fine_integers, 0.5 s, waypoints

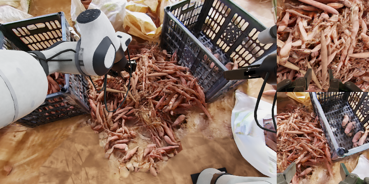R 349 -360 390, 48 2 -87, 0 -100 -2, 88. L 533 -12 187, 2 -21 -98, 1 -98 21, 37. Camera 153 -17 801, 42 -5 -91, -18 -98 -3
34914,-35952,38952,-30182,74,-7802,8780,53285,-1172,18691,29266,233,330,3710

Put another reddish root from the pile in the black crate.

34913,-35955,38951,-30183,75,-7803,8780,51854,-2844,14080,29186,303,107,3639
